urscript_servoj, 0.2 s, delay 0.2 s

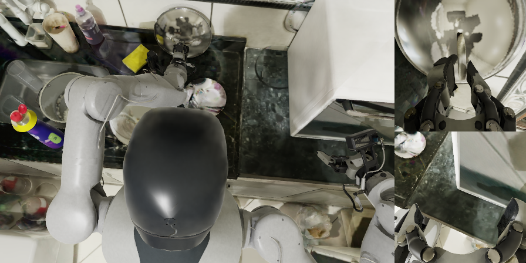R joints 22 48 20 -127 25 -30 67, 256 -440 257, 77 31 -56, 40 -92 3, 121. L joints 146 91 -121 -85 -153 -38 39, 652 67 119, 96 0 -27, 27 1 96, 13. Camera 18 -44 1008, 30 2 -95, 10 -100 1
servoj([0.3872, 0.8339, 0.3518, -2.2158, 0.4348, -0.5155, 1.1683]) # right
rq_move(0) # right
servoj([2.5416, 1.5949, -2.1157, -1.4843, -2.6704, -0.6586, 0.6812]) # left
rq_move(227) # left

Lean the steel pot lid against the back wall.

servoj([2.5539, 1.5964, -2.1155, -1.4538, -2.6731, -0.6374, 0.6696]) # left
rq_move(255) # left
